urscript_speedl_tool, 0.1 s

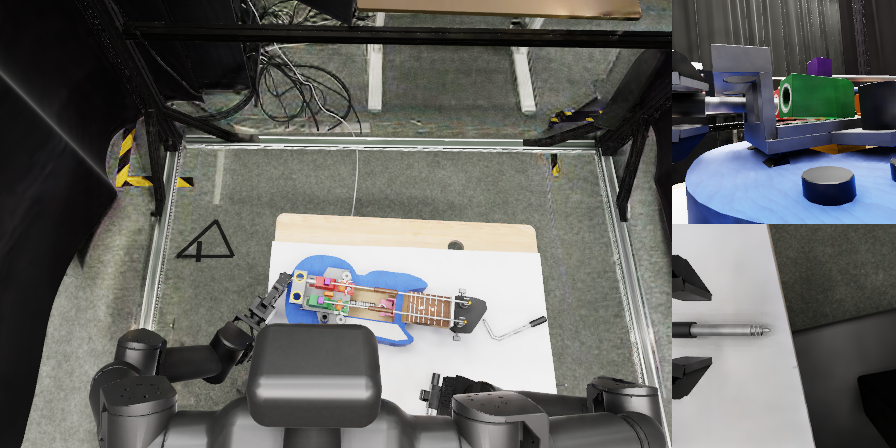R 279 1297 17, 1 100 3, -97 0 26, 50. L -115 1256 317, 57 -4 82, -6 99 9, 31. Camera 1364, 2 93 36, 100 -2 0

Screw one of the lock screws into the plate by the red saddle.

speedl(in_tool([0.000, 0.000, 0.000, 0.00, 0.00, 0.00]), a=5) # right
rq_move(134) # right
speedl(in_tool([0.000, -0.005, 0.005, -1.59, 0.21, -0.97]), a=5) # left
rq_move(178) # left
